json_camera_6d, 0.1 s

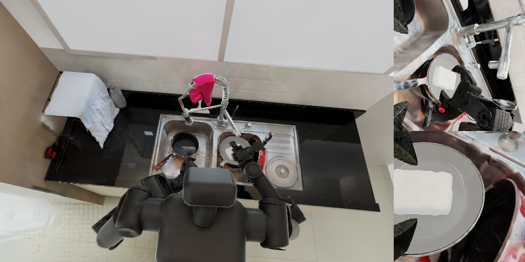R 235 133 1345, -1 4 100, 41 91 -4, 82. L 39 180 1141, 57 -29 77, 71 65 -28, 95. Camera 1258, 2 -41 -91
{"right": {"position": [0.235, 0.133, 1.345], "rotation": [0.910, -0.414, 0.027, 0.414, 0.909, -0.036], "gripper": 0.082}, "left": {"position": [0.039, 0.180, 1.141], "rotation": [0.415, -0.706, -0.574, 0.708, 0.647, -0.284], "gripper": 0.095}}

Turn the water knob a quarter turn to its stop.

{"right": {"position": [0.236, 0.131, 1.342], "rotation": [0.910, -0.414, 0.027, 0.415, 0.909, -0.037], "gripper": 0.085}, "left": {"position": [0.039, 0.180, 1.141], "rotation": [0.415, -0.705, -0.575, 0.708, 0.647, -0.283], "gripper": 0.094}}
